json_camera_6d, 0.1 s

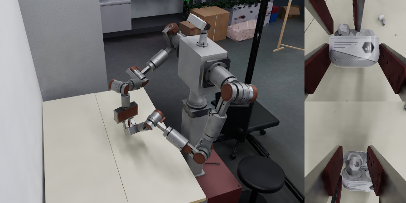R -165 156 1910, -3 77 64, 80 -37 47, 27. L -131 181 1890, -38 17 91, 86 -28 42, 53. Camera 1290, 0 -83 -56
{"right": {"position": [-0.165, 0.156, 1.910], "rotation": [-0.595, -0.529, 0.605, 0.804, -0.366, 0.470], "gripper": 0.027}, "left": {"position": [-0.131, 0.181, 1.890], "rotation": [-0.327, -0.944, 0.038, 0.863, -0.282, 0.419], "gripper": 0.053}}

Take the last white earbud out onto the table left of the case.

{"right": {"position": [-0.164, 0.158, 1.908], "rotation": [-0.592, -0.531, 0.607, 0.806, -0.366, 0.466], "gripper": 0.028}, "left": {"position": [-0.132, 0.178, 1.890], "rotation": [-0.325, -0.945, 0.036, 0.864, -0.281, 0.417], "gripper": 0.013}}
